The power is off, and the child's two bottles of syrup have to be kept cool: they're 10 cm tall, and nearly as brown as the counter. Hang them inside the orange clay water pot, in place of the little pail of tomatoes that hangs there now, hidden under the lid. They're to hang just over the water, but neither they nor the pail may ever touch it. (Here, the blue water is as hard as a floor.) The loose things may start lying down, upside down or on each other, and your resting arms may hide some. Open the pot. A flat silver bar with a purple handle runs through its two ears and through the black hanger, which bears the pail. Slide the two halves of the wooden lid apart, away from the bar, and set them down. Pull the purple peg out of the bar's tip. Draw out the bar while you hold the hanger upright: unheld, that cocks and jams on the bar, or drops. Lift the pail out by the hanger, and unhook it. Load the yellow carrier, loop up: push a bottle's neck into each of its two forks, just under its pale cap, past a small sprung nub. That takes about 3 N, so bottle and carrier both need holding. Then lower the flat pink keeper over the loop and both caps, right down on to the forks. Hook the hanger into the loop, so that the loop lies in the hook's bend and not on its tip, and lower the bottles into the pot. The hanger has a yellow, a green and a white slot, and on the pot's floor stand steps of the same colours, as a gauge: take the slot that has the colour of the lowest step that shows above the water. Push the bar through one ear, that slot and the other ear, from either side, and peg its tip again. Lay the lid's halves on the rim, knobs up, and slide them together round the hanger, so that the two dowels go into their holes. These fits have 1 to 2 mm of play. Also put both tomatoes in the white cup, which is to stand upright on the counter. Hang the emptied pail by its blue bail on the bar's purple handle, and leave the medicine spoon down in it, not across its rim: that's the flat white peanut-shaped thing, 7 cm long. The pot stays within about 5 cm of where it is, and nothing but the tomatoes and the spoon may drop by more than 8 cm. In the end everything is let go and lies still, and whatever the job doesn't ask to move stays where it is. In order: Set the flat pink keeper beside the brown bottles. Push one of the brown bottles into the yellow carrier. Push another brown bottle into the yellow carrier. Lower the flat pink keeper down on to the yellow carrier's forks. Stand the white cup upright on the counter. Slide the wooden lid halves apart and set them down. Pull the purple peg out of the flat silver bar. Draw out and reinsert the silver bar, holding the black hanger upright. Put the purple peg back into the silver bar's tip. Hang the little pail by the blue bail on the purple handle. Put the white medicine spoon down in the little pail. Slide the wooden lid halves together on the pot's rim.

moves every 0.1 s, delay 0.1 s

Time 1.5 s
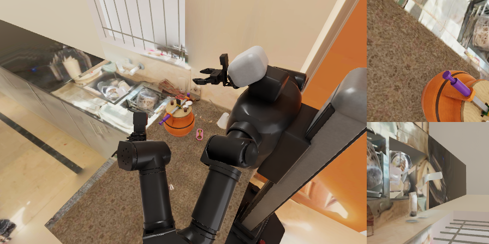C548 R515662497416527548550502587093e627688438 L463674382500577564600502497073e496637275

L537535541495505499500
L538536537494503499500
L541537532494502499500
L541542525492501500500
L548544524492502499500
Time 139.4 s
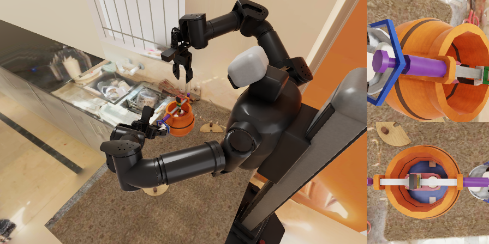C548 R500652467501600501420500560055e576580476 L470705428540566563586497450044e464615316

hold
hold
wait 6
R510504493499502500500 L497496496
R521508486499504500500 L495493492
R535516479499503498500 L489485484
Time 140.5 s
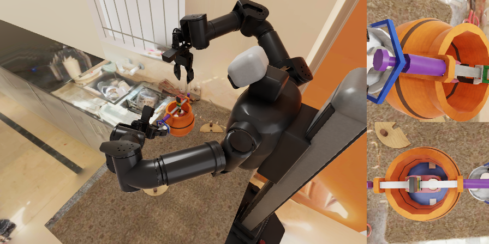C548 R502653465501600501422500562055e577580477 L470704427539567563586497449048e465614314

R543523475 L486479477
R543526475500498496500 L485488469502500499500
R540525476500497494500e504508506 L488500462503501499500
R535525481499495492495e500502501 L489515450502501498500
R532524486500494491495 L490520446503502498500
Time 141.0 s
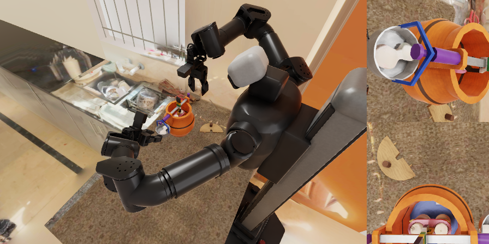C548 R523665454509600501422506562055e581584481 L464700411542565564585498447048e469615301

R528527491501495492495 L490526442503502498500
R525530492501494492500 L491527441503502497500
R521533496503494492500e488502494 L491527441503502497500
R517536500505494493500e485501492 L490528440502502498500
R513537506506495496500 L491528440502503498500
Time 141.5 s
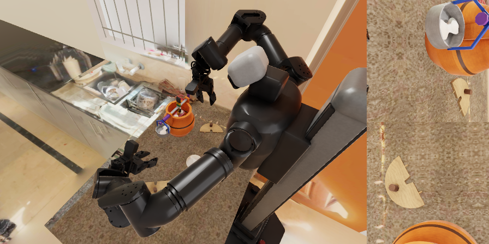C548 R535679450521597506417515554050e577588481 L461710383548558566581499442048e475622291

R512541507506495498500 L491527440502503498500
R512544507506494498500 L492529440501503498495
R511545507506492499500e486518497 L493530439501503498495
R513545508505488502494e493510499 L495530444500504498500
R515544509503485502494 L498528451499504499500
